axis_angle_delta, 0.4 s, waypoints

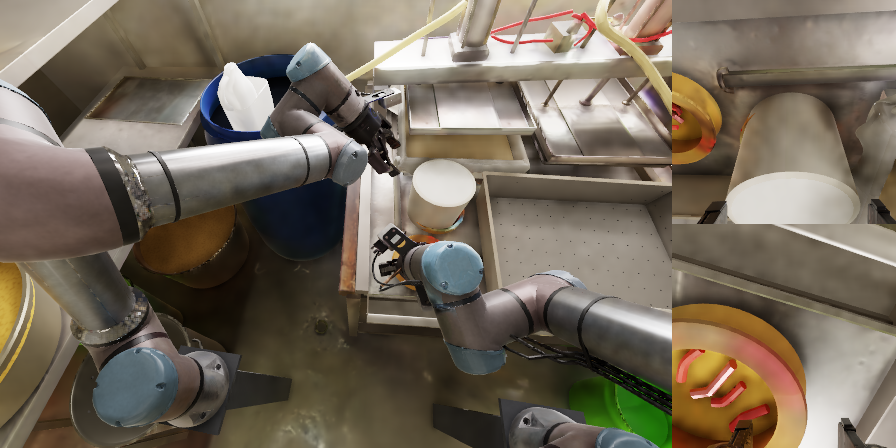R 340 -71 45, 39 15 -91, -34 94 0, 57. L 549 -39 192, 0 -64 -77, 100 1 0, 88. Camera 54 2 703, 50 14 -86, 15 -99 -7

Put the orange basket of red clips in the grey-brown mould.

right position: 0.2 0.0 -2.6; rotation: -0.53 -0.15 0.83 0.1; gripper: 5.6
left position: 0.0 -0.2 0.0; rotation: -0.56 -0.43 -0.71 0.3
